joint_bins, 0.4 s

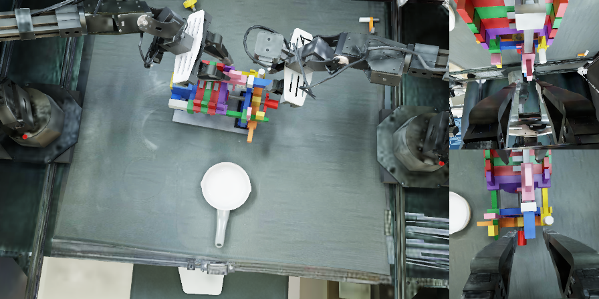R joints -15 -12 28 5 42 -10, 84 -86 193, 8 51 -85, 99 -12 2, 33. L joints 19 -3 19 -29 37 -136, 89 5 219, -9 -67 -73, 99 -13 0, 25. Camera -272 -11 1031, 23 1 -97, 7 -100 0

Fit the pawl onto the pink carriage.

72 134 122 145 154 57 137 133 90 123 158 193 146 105
